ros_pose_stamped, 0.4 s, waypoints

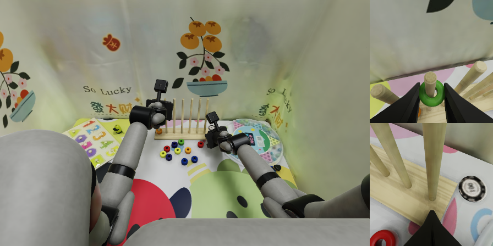R 618 -52 23, 67 36 -65, 47 -88 0, 0. L 644 136 173, 82 -19 -54, -23 -97 -1, 27. Base. Camera 67 60 667, 70 0 -71, 0 -100 1
right_pose: {position: {x: 0.6180, y: -0.0516, z: 0.0231}, orientation: {x: -0.881, y: -0.221, z: -0.405, w: 0.100}}
right_gripper: {position: 0.0000}
left_pose: {position: {x: 0.6442, y: 0.1364, z: 0.1727}, orientation: {x: 0.871, y: -0.106, z: 0.476, w: 0.052}}
left_gripper: {position: 0.0268}
base: {forward: 0.0000, left: 0.0000, turn_left: 0.000}

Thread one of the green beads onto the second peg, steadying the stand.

right_pose: {position: {x: 0.6180, y: -0.0515, z: 0.0232}, orientation: {x: -0.881, y: -0.221, z: -0.405, w: 0.100}}
left_pose: {position: {x: 0.6441, y: 0.1384, z: 0.1416}, orientation: {x: 0.856, y: -0.077, z: 0.509, w: 0.042}}
left_gripper: {position: 0.0244}
base: {forward: 0.0000, left: 0.0002, turn_left: 0.000}
